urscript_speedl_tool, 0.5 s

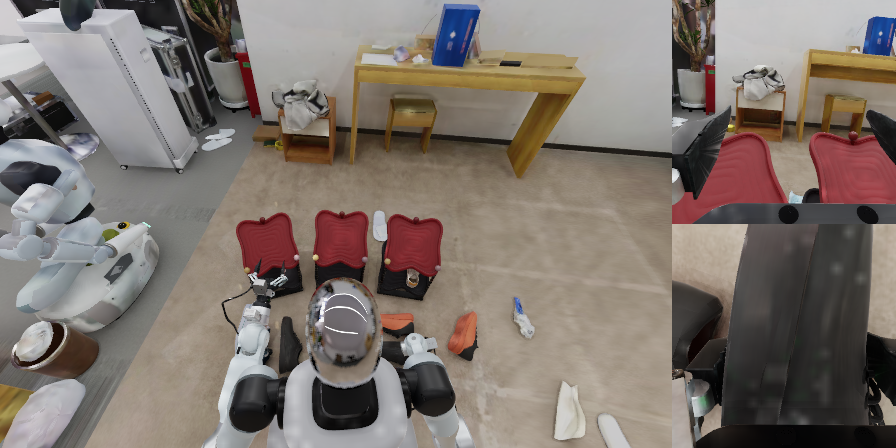R 396 1518 429, 22 95 22, 19 18 -97, 75. L -254 960 611, 12 -19 97, 99 -7 -13, 94. Camera 1557, 0 77 64, 100 0 0

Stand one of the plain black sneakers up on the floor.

speedl(in_tool([0.020, -0.015, -0.073, 0.01, 0.00, 0.00]), a=5) # right
rq_move(162) # right
speedl(in_tool([0.000, 0.000, 0.000, 0.00, 0.00, 0.00]), a=5) # left
rq_move(0) # left
